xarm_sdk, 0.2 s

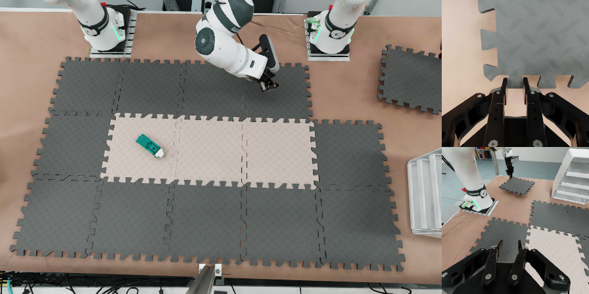R 333 216 213, -15 65 -74, 98 22 -1, 42. L 98 1001 64, 12 -2 -99, -26 -97 -1, 25. Camera 872 45 1041, -32 -2 -95, -2 100 -1
right.set_servo_cartesian([332.9, 216.3, 213.3, -179.6, -42.0, 102.3])
right.set_gripper_position(408)
left.set_servo_cartesian([98.5, 1001.2, 64.3, -179.4, -7.0, -15.0])
left.set_gripper_position(245)

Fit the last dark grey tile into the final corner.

right.set_servo_cartesian([332.9, 216.3, 213.3, -179.7, -42.0, 102.4])
right.set_gripper_position(409)
left.set_servo_cartesian([137.8, 978.3, 69.2, -179.9, -7.4, -24.0])
left.set_gripper_position(2)
